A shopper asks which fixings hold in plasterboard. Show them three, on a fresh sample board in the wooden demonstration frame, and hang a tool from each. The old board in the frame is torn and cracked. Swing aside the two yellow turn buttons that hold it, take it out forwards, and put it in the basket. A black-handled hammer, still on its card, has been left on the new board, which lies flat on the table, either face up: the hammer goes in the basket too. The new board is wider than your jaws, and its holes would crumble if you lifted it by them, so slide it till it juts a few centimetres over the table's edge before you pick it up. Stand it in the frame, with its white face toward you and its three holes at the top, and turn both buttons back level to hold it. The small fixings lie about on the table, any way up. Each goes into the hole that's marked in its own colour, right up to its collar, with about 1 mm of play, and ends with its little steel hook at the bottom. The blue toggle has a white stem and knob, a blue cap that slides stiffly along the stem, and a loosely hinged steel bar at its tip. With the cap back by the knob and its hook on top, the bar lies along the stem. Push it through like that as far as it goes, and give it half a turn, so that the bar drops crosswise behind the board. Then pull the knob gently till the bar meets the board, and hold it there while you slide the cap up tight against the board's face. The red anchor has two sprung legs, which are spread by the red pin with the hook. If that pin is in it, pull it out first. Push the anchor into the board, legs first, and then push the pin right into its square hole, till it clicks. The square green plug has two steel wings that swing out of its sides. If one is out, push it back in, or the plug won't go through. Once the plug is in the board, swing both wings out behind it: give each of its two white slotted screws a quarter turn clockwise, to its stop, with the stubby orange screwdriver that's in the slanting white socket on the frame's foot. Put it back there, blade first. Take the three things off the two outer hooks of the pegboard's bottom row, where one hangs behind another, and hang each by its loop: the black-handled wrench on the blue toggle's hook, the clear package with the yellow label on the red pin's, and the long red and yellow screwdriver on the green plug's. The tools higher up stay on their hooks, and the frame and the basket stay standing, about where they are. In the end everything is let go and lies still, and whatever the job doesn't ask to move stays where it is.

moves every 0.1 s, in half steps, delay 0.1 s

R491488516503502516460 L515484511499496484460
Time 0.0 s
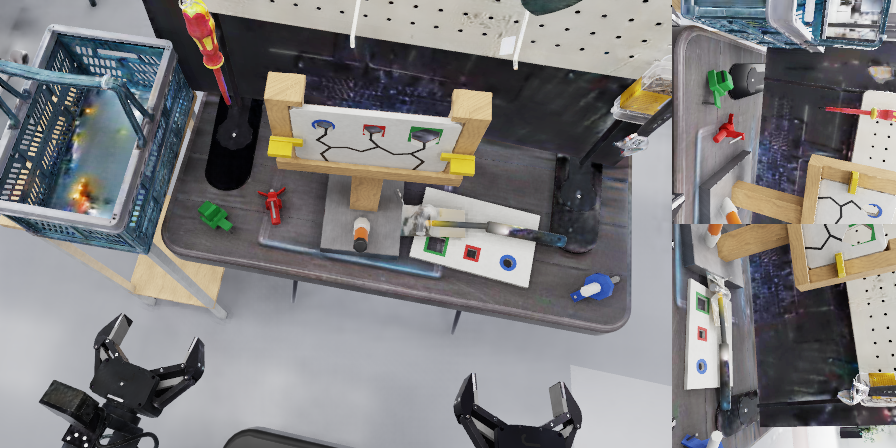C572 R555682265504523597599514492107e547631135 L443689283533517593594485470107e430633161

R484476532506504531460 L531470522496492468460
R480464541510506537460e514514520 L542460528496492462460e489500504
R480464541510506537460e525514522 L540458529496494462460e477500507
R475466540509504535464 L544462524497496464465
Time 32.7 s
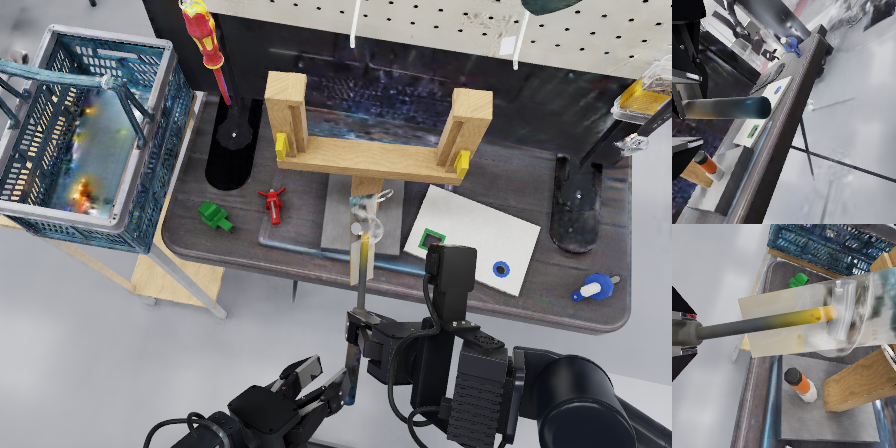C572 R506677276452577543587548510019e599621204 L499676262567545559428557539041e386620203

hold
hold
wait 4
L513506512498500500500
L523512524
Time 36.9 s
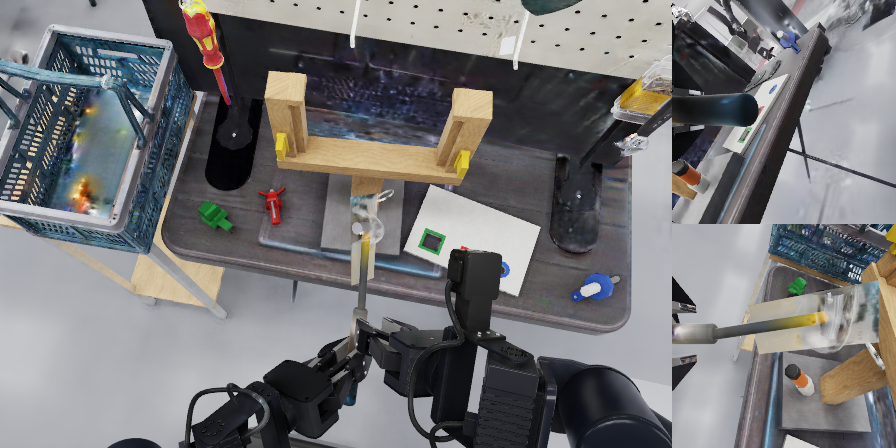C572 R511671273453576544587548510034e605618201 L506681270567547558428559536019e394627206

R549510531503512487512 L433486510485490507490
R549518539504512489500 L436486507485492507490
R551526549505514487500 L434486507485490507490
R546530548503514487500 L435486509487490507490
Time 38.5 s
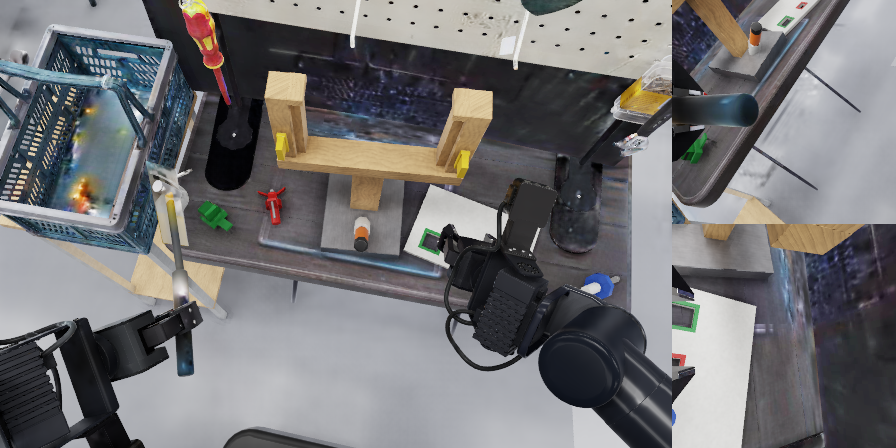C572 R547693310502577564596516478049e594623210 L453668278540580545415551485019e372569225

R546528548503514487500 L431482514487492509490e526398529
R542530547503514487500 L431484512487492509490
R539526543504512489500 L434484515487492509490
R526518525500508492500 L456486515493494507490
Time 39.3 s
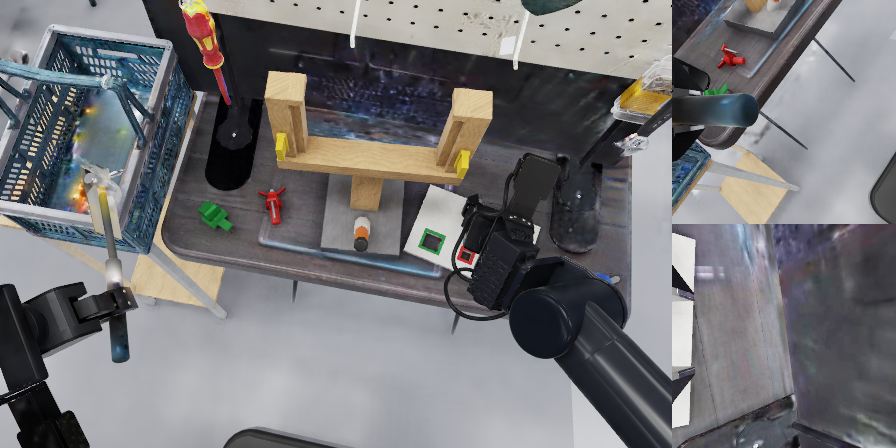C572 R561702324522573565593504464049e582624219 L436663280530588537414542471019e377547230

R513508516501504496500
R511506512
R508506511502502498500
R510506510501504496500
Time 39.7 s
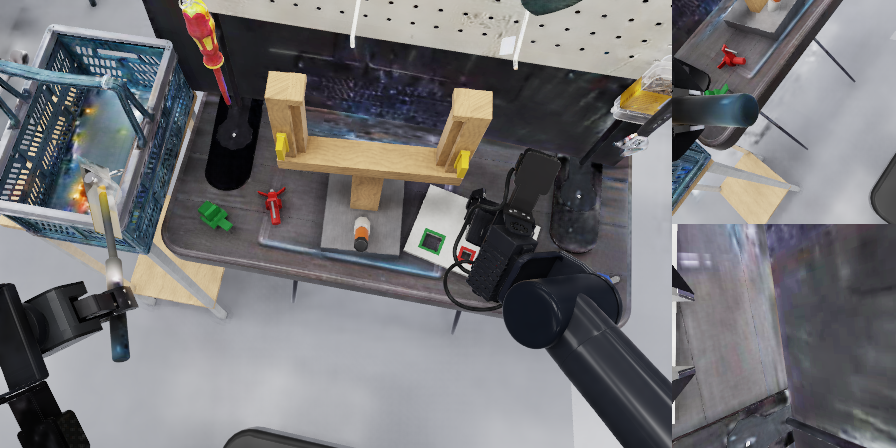C572 R563704327525571565592503462049e578623222 L436663281530588538414542471019e377547230

R510506510
R508504509
R507502505
hold
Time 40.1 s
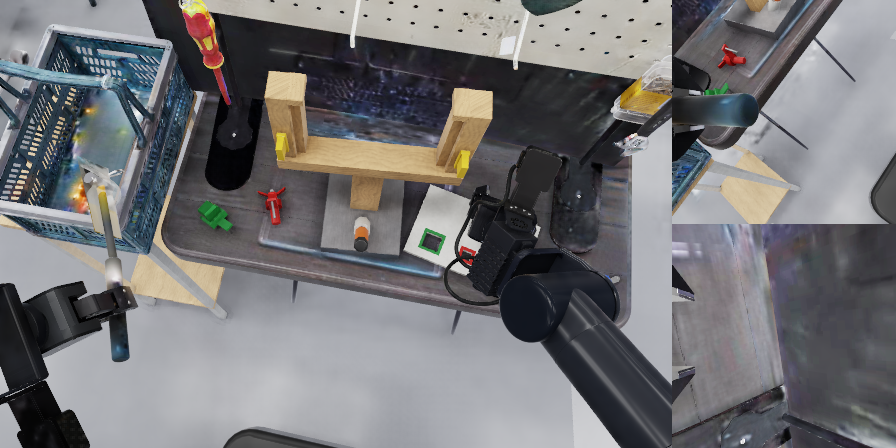C572 R565705329527571565592501461049e576623223 L436664281530588538414542471019e377547230

hold
hold
L487502525500502502490
L472504553499504506490
L463504571500504510490
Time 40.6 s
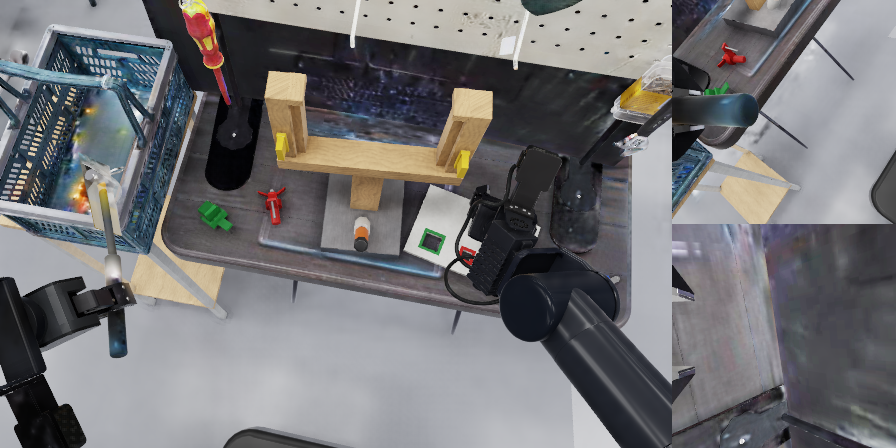C572 R565705329527571565592501461049e576623223 L436664282530588537413541472019e377547230

L479502547501502506490
L480504545501502504490
L474506552497504507490
L465504568500504510490
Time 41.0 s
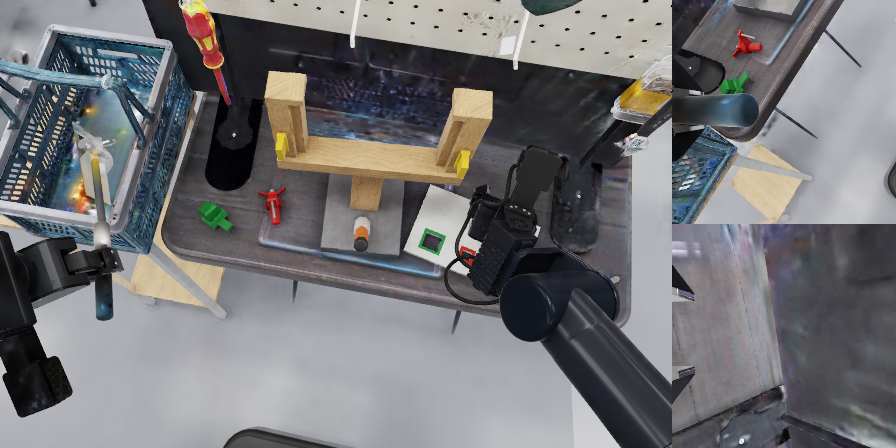C572 R565705329527571565592501461049e576623223 L430665292527590535411537474019e377550232

L480504543501502506490
L480506541499502504490
L474508552497504507490
L465506568500504510490
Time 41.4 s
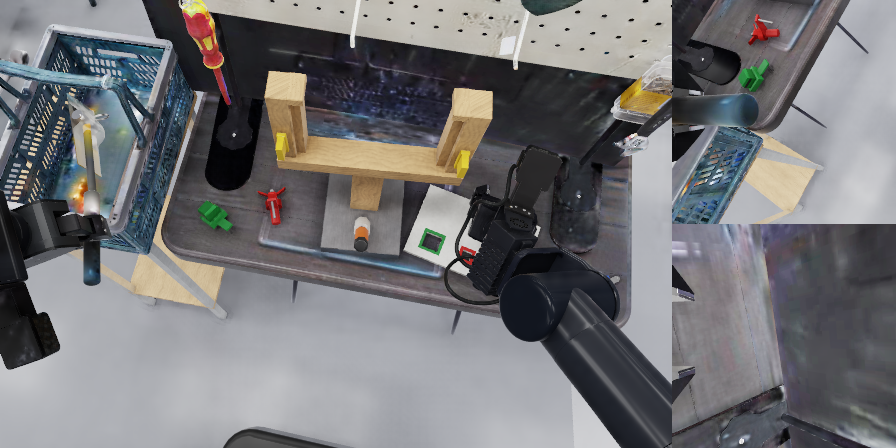C572 R565705329527571565592501461049e576623223 L424665305522591534408531477019e379554237

L479508539497504507490
L479508539497504507490
L471508551498504509490e533500544
L466506566500504510490e541502551
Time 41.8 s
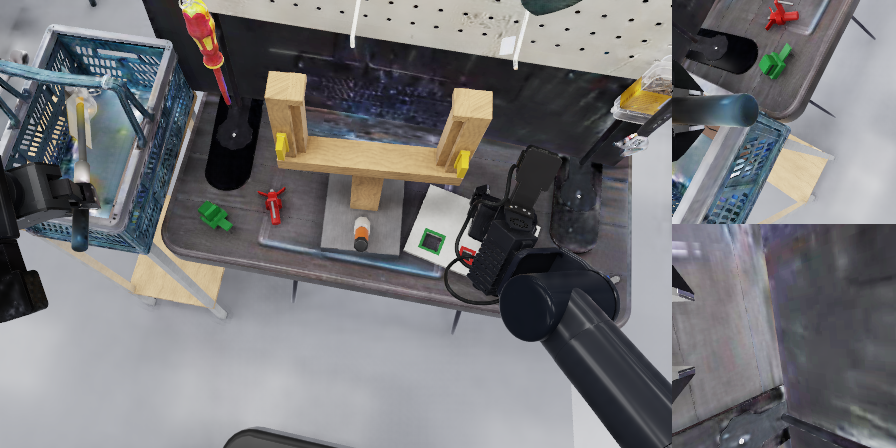C572 R565705329527571565592501461049e576623223 L419666316519593533406526479019e384553245

L480508541499504506490
L477510539500504510490
L470510551498506513490
L466510564499506515490
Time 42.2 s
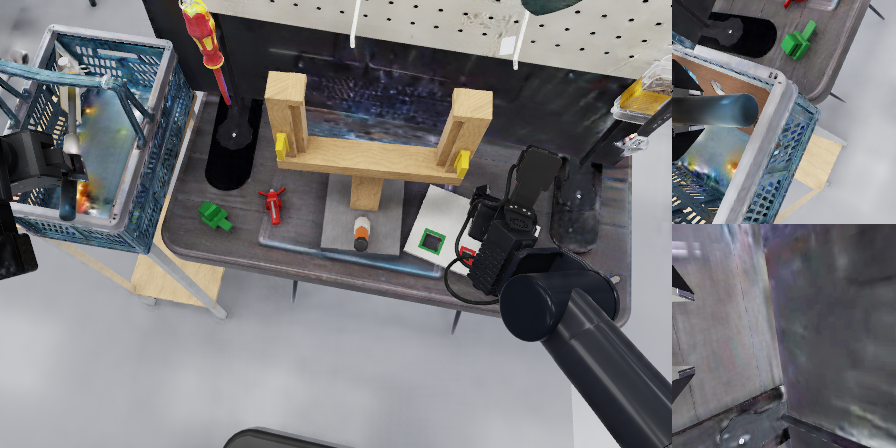C572 R565705329527571565592501461049e576623223 L413668326514594532404520482019e391554253

L479508539500504508490
L476520523504506518490
L460530524508508531490
L461534518510510537490
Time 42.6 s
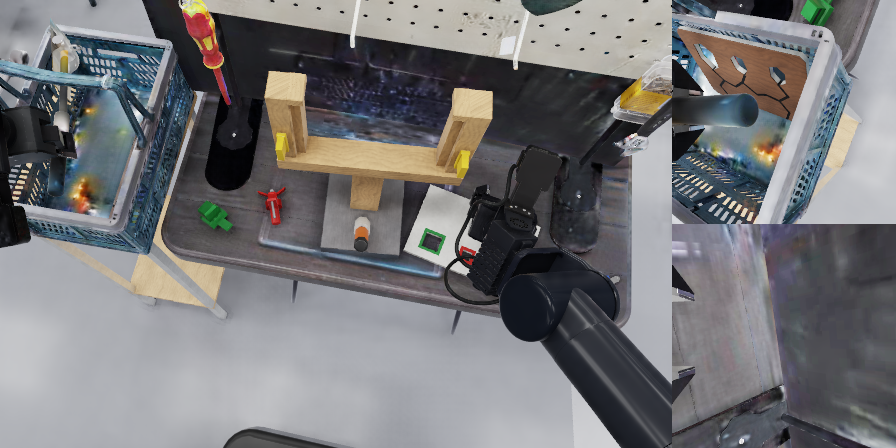C572 R565705329527571565592501461049e576623223 L408670333506594533402512485019e398556259

L464538505510510537490
L471548498508512531490
L473556495506514529490
L486562493497514515490
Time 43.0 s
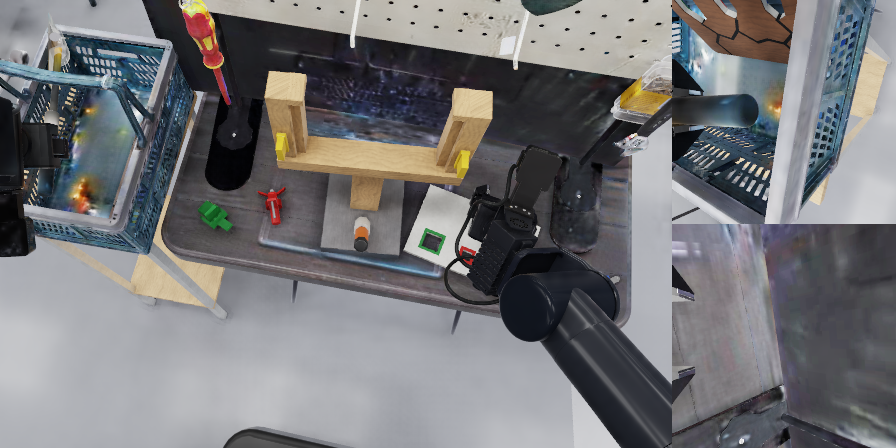C572 R565705329527571565592501461049e576623223 L399678337483589542401484494019e402560263

L502564491491514498490
L506560499490514492490
L507560496488514492490
L504536499493508497490
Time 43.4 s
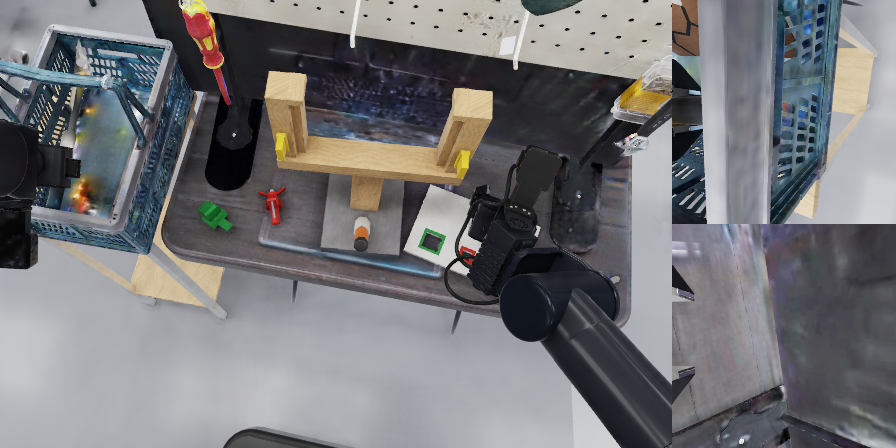C572 R565705329527571565592501461049e576623223 L399690336489592539401486505019e407569267

L504532497495506495490
L506534499494508493490
L504536497493508495490
L504522499495506497490
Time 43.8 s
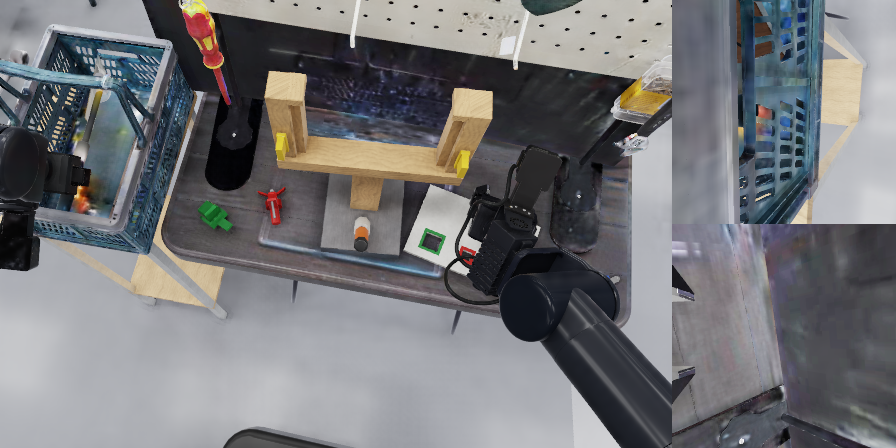C572 R565705329527571565592501461049e576623223 L400697336495594535401490511019e410576268

L502518502498504498490
L504518501497504496490
L504518499
L504516499498504498490
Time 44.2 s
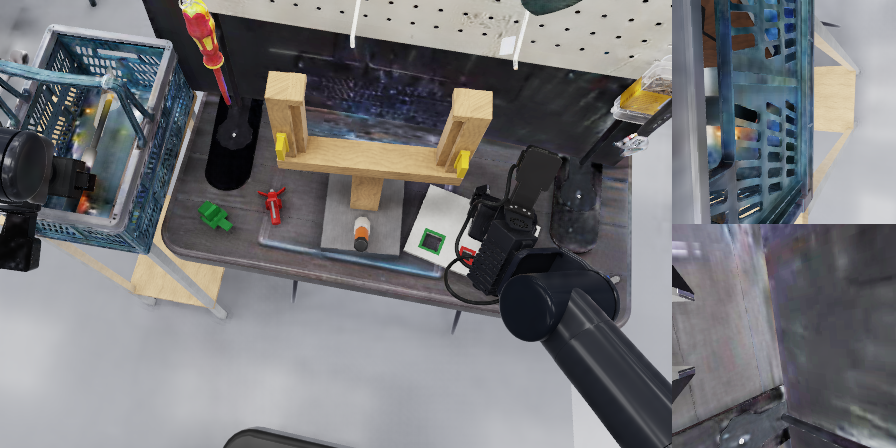C572 R565705329527571565592501461049e576623223 L400701336498594533401493514019e412581268

L504516499497504496490
L504514501497504496490
L504514499
L502510502
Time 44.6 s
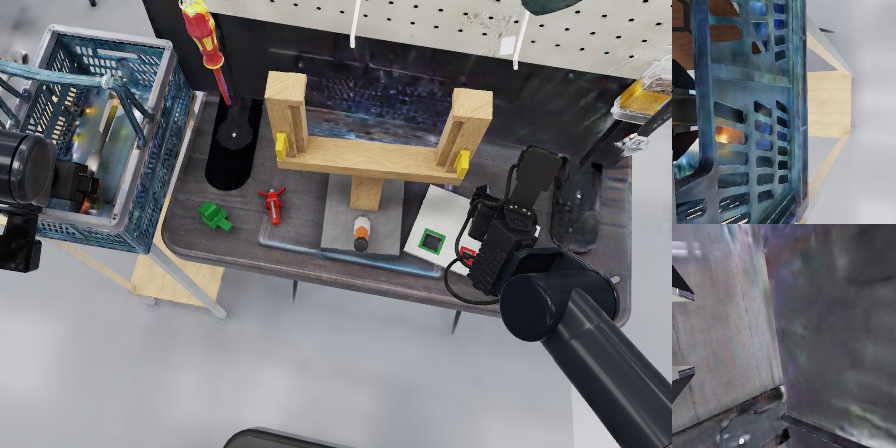C572 R565705329527571565592501461049e576623223 L401704335501595531402495517019e414584268

L502504502
hold
L503500504
L502500502
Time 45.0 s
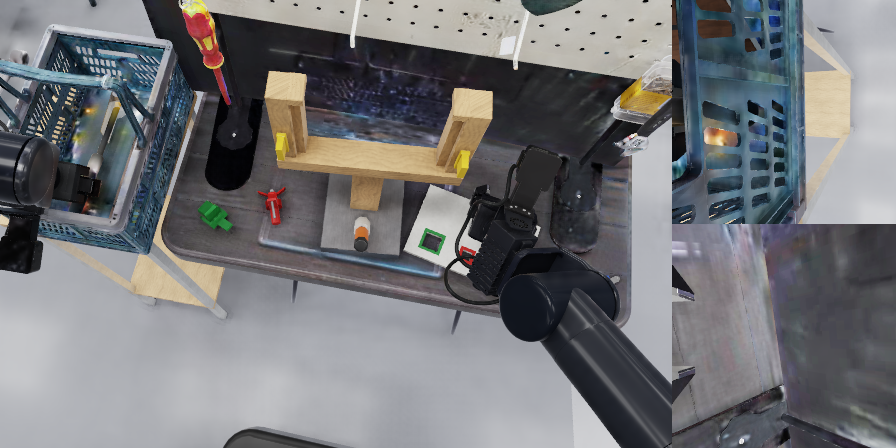C572 R565705329527571565592501461049e576623223 L401705335501595531402495517019e414586268

L504500501
hold
L503498504
L503498504
L503498504
L503498504
L503498504
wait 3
R503522516500502498500 L500498502500502500514
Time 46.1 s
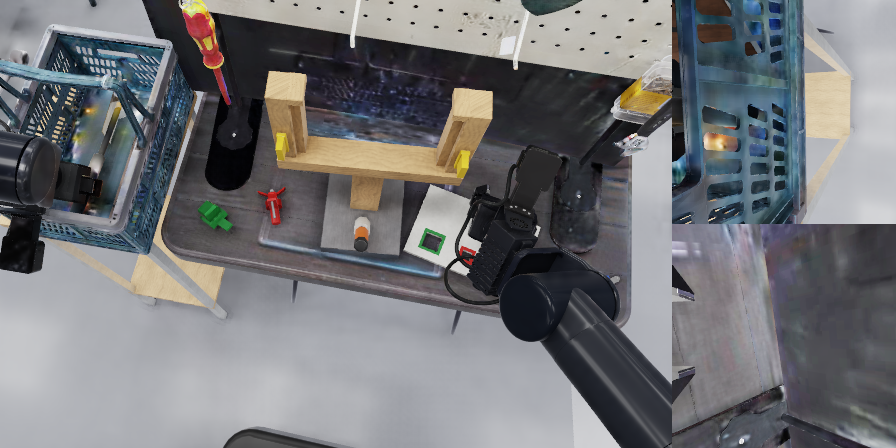C572 R565705329527571565592501461049e576623223 L401705335501595531402496517019e414586268

R504544530 L500498500500502500514
R504542520 L498476492500500500511
R511530504 L498454480
R510516500 L496438482
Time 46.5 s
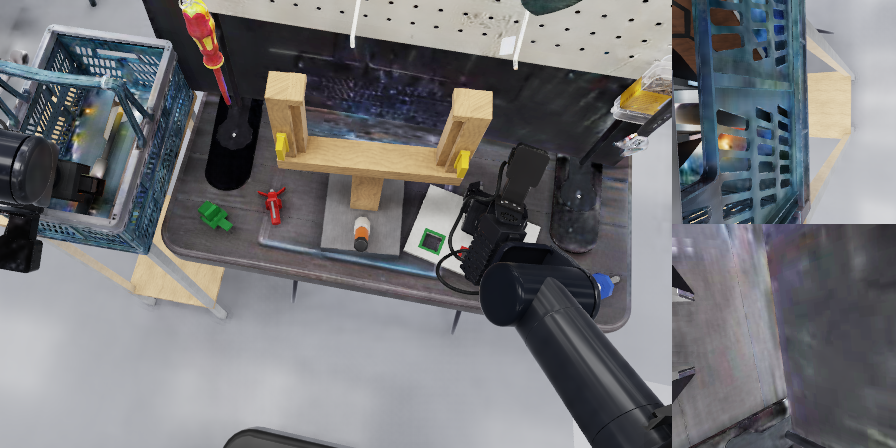C572 R565712333527571565592501460049e563621230 L401702335501595531402495518032e413582268

R504504499 L501436485
R502500491 L509434496
R498502480496500501500 L517434505
R496508470493498504500 L526436517
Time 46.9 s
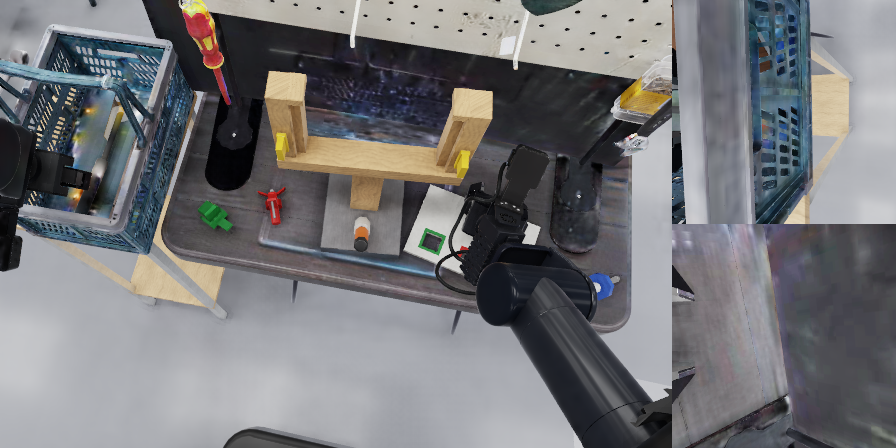C572 R565712333528571565592500460049e562621230 L402689333501595531402495517032e408568267

R492504473495498503500 L531440520
R489508467493494504510 L533440524
R483512465491488504510 L533446522
R488512472493490504507 L524464516
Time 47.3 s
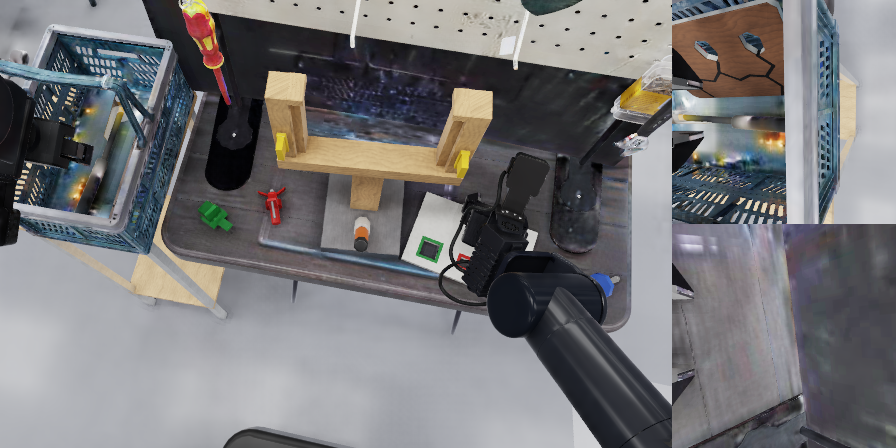C572 R564712329526573563593500462052e569623226 L407678336501595531402495517032e408560267

R484512471493488504510 L511488504
R478514464488482502508 L501500496
R486514472492488502505 L501504494
R488514472492490502506 L501504494
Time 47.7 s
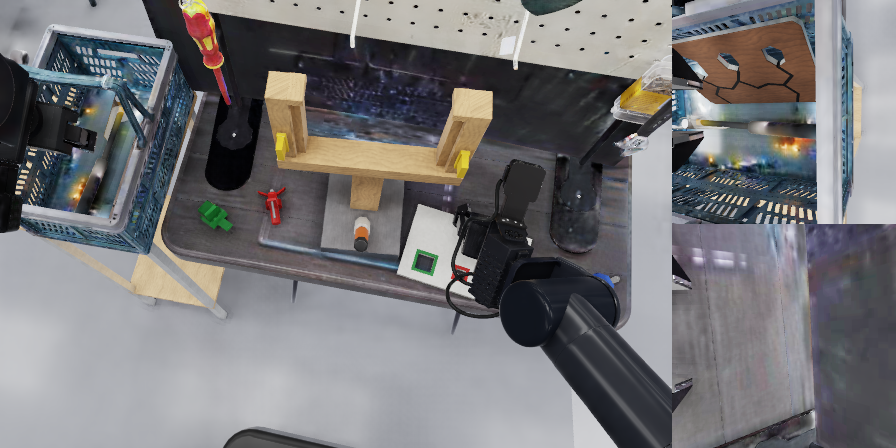C572 R561712324518576562596501472066e576623223 L410674339501595532402496517032e410558267

R485516468490488502505 L501504494
R485514468492490502500 L501504494
R493514477494494501500 L501504494
R496512478494496501500 L499504496
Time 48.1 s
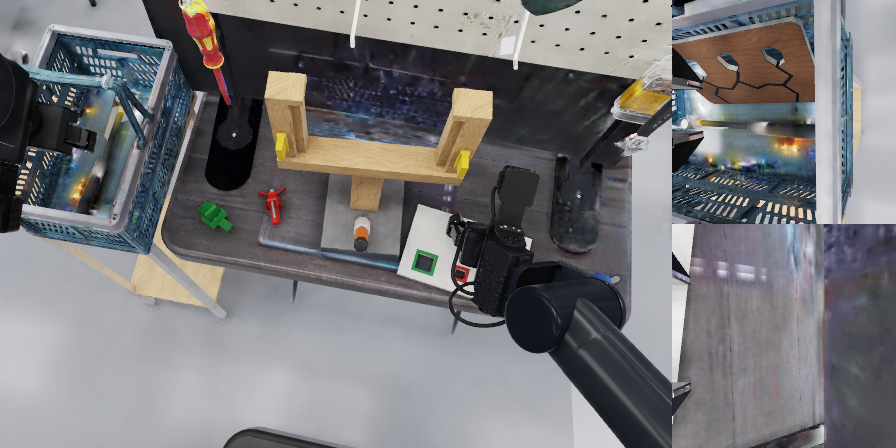C572 R558713321513578561598501478071e579623222 L410674339501595531402496517032e410558267

R495512475494496501500
R494514473494496501500
R494514473496496499500
R494514473494496499500
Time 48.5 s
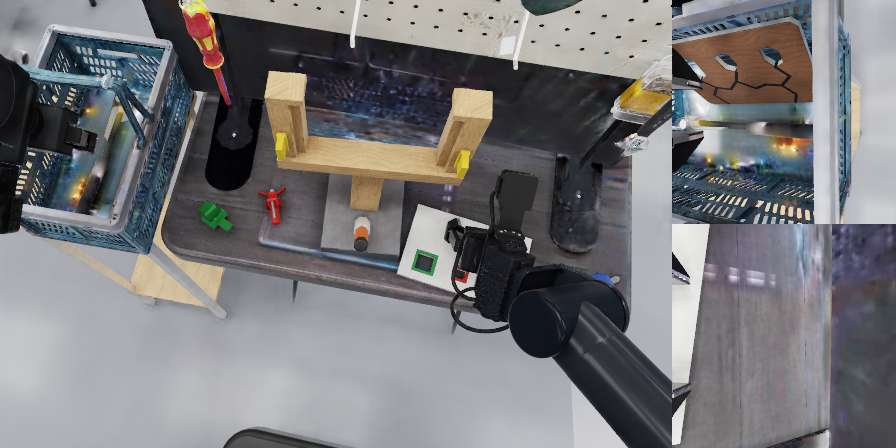C572 R557713319511579560598501481071e581623221 L410674339501595531402496517032e410558267

R496512478494496501500e510496498
R498512482
R499512486
R499512486
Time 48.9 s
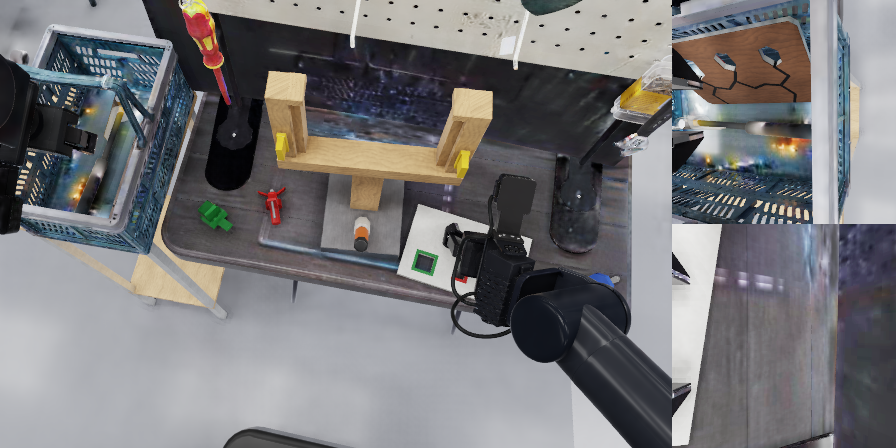C572 R556713317510580559598501483071e582623220 L410674339501595531402496517032e409558267

R499512486
R500512488
R500512488
R502512487
R502512487
R500512488
R499512486
R501512485
R502512487
R500512488
R501500494498500500494 L502496489499492486500
R500488502500500500494 L504492481498482472500
R504486528498510500494 L499488476500478467500
R508488551494520501500 L502486477501478467500
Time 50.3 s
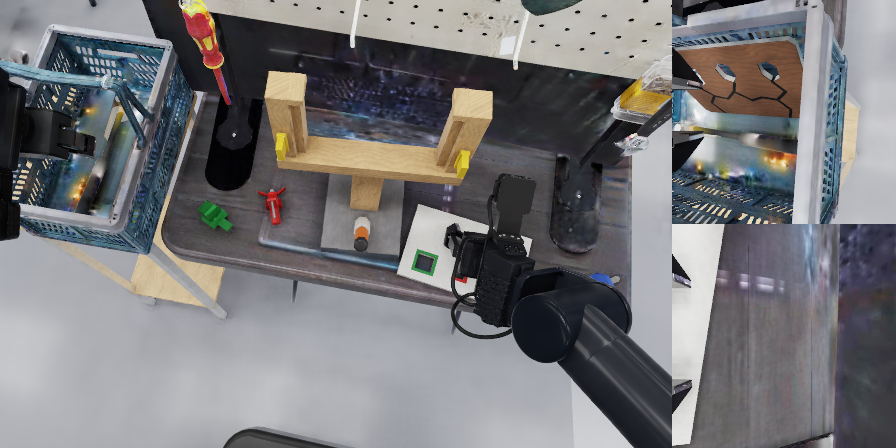C572 R556712318510580559598501482066e581622221 L411673336511595530401508510032e405558264

R505496556494522501500 L503486477501478467500
R510506551494520501500 L504486479501478467500
R508516529496512501500 L504486479501476467500
R508516511 L502488479501476467500
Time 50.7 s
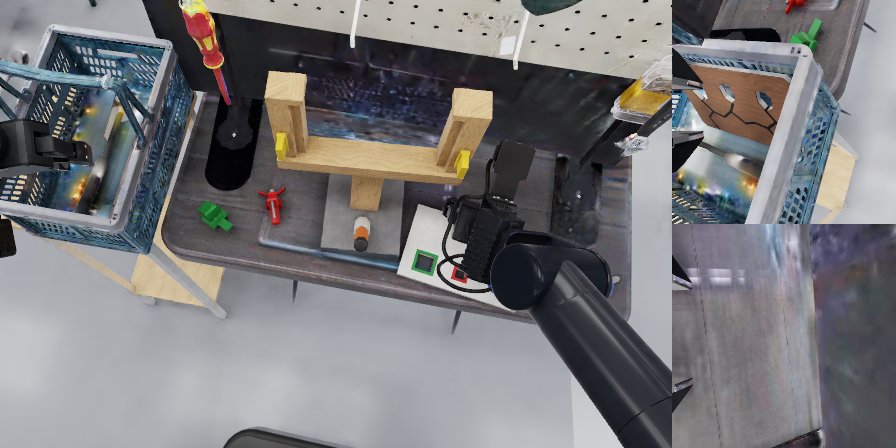C572 R557713328516583554595501469065e568619231 L412671331528590534405532494032e395558257

R508514498 L504486479501478467500
R504506499 L502486477501478467500
R499500494496498501500 L503488477501478467500
R495500487492498502500 L501490475501478467500
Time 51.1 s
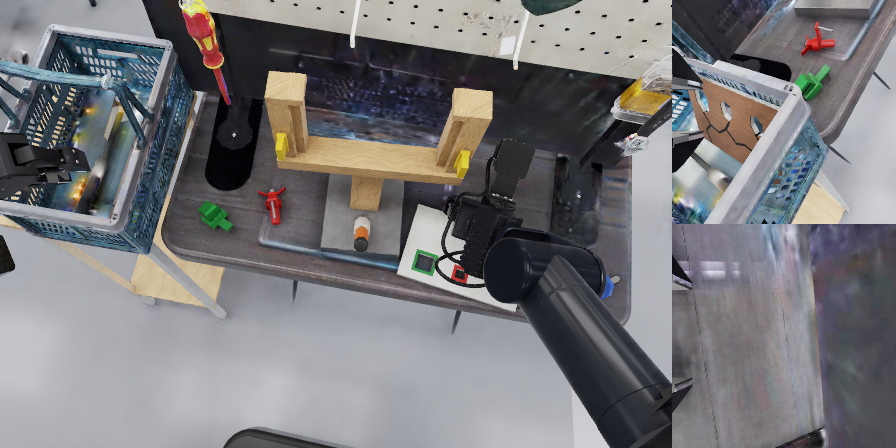C572 R557715328517583553595501468065e563618233 L413669326543581540418553481032e386561249

R496502480487496505500 L503488475501478465500
R493504477483494506500 L501488475499478465500
R495502475483492506500 L502490477500478467500
R492502471481492506500 L502490477501478467500
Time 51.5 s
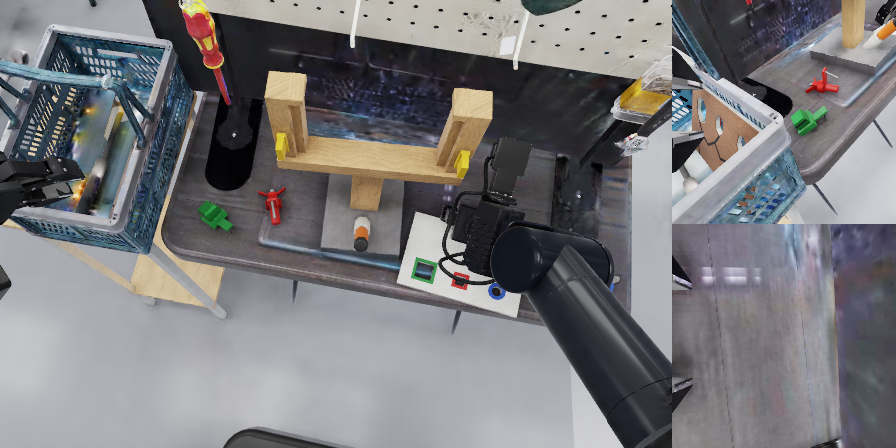C572 R556715324513588545596500472065e565616234 L414666322555569548437571469032e379566240

R492502471483492506500 L503490475501478467500
R491502473484490503500 L503490475500478467500
R491502473486490503500 L505488476499478465500
R491502473488490502500 L503488477501478465500
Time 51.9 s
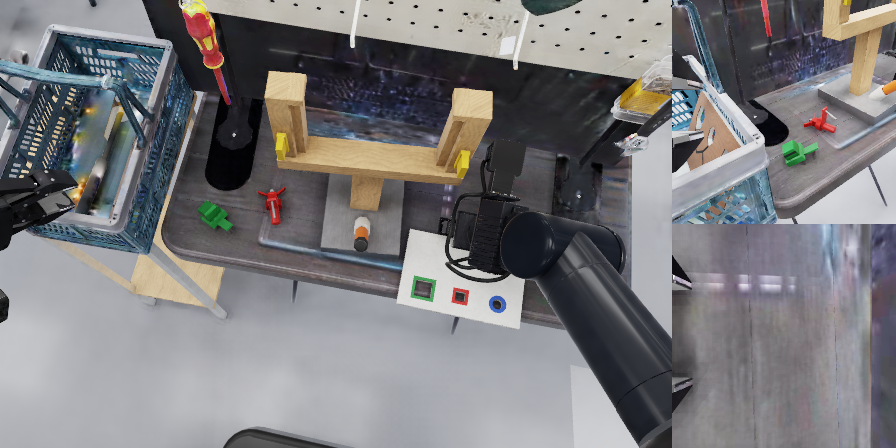C572 R554715319507593535598501478065e565614235 L414664317560557556458582462032e374571232

R494502483494494501500 L503490475501478467500e482542440
R501502494 L503490475500478467500
R501502496 L500496467498478468500
R501502496 L502496469500478467500e492540442
